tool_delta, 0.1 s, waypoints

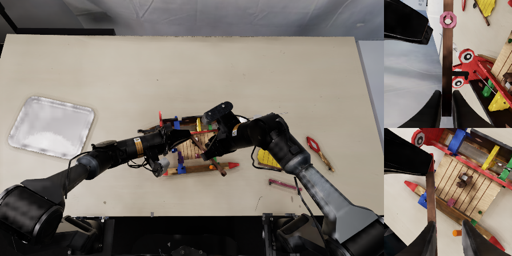R 72 733 224, -42 90 13, 74 26 62, 24. L -4 756 253, 90 27 34, -23 96 -15, 8. Camera 933, 2 94 34, 100 -2 0

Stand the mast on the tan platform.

R500499500500500499499 L501500508501498497492
